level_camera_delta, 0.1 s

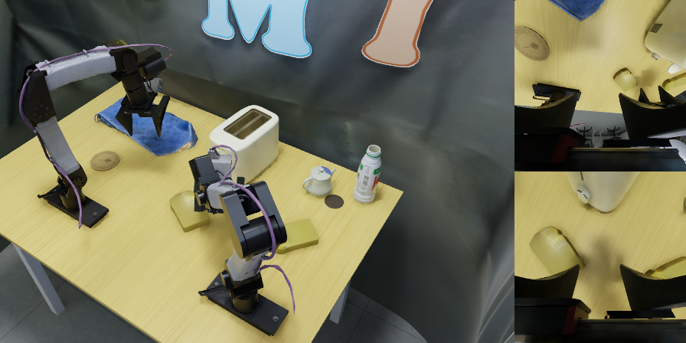R -102 993 903, 9 70 71, 99 -3 -10, 86. L -335 870 1092, 13 99 6, 98 -12 -19, 87. Camera 1065, 0 69 73, 100 0 0

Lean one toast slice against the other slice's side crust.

R579498481507551496501 L542539450482468501500
